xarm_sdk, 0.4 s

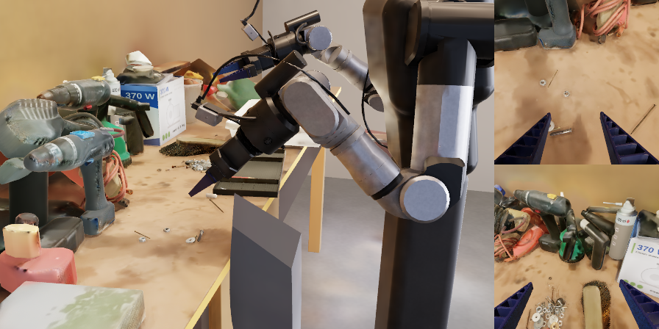R 438 -317 229, 92 26 -28, 28 -96 1, 103. L 429 183 95, 74 -17 -65, -23 -97 -1, 61. Camera 289 1148 459, 5 -95 -31, -100 -5 0
right.set_servo_cartesian([438.0, -317.4, 229.1, 178.7, -73.8, 17.3])
right.set_gripper_position(850)
left.set_servo_cartesian([429.4, 182.8, 95.2, -179.5, -49.1, -13.7])
left.set_gripper_position(503)

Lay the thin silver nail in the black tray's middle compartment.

left.set_servo_cartesian([423.6, 140.3, 82.2, -175.3, -41.0, -24.6])
left.set_gripper_position(454)
